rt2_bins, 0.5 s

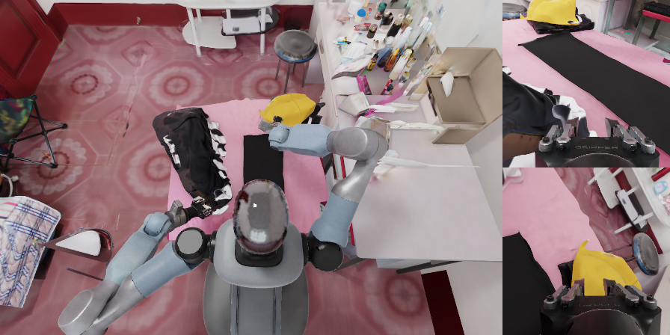R 649 -64 186, 76 6 -64, 60 -44 67, 28. L 249 192 91, 52 -65 -56, -72 -68 12, 39. Camera -161 13 1259, 45 2 -89, 3 -100 -1

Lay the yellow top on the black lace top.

0 128 128 128 128 128 128 187 127 130 133 125 127 128 156
